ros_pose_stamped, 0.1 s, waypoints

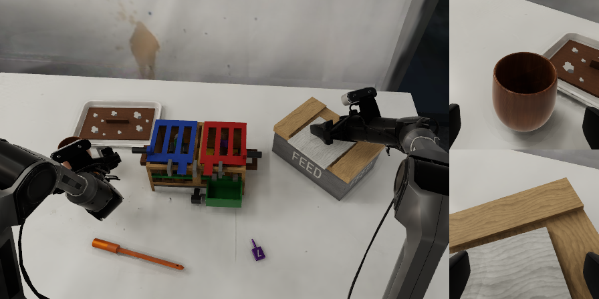R 519 -275 126, 60 56 -57, 56 -81 -21, 92. L 388 327 82, 70 57 -42, 63 -78 0, 99. Camera -152 -69 821, 63 5 -77, 8 -100 0
right_pose: {position: {x: 0.5190, y: -0.2748, z: 0.1260}, orientation: {x: -0.858, y: -0.217, z: -0.408, w: 0.223}}
right_gripper: {position: 0.0923}
left_pose: {position: {x: 0.3882, y: 0.3269, z: 0.0825}, orientation: {x: -0.794, y: -0.282, z: -0.508, w: 0.180}}
left_gripper: {position: 0.0991}

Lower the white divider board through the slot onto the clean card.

right_pose: {position: {x: 0.5086, y: -0.2696, z: 0.1140}, orientation: {x: -0.862, y: -0.212, z: -0.403, w: 0.223}}
right_gripper: {position: 0.0920}
left_pose: {position: {x: 0.3884, y: 0.3268, z: 0.0825}, orientation: {x: -0.794, y: -0.282, z: -0.508, w: 0.180}}
left_gripper: {position: 0.0995}
